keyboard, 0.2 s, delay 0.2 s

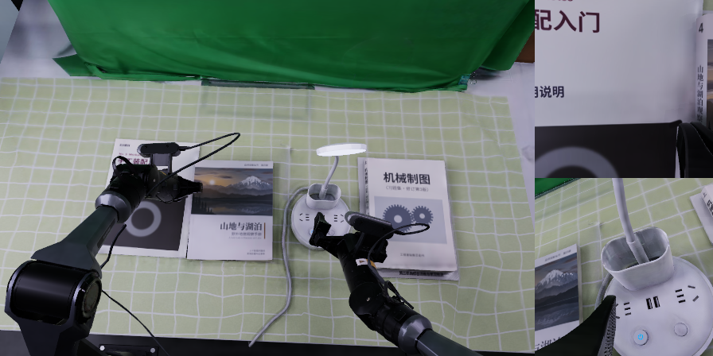R 159 846 242, -8 62 78, 93 33 -17, 99. L -192 905 340, 15 95 27, 99 -14 -3, 0. Camera 949, 1 93 38, 100 -1 0

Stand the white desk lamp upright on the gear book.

R> a14 r3 w2 i2 q2 l5 L> a1 f7
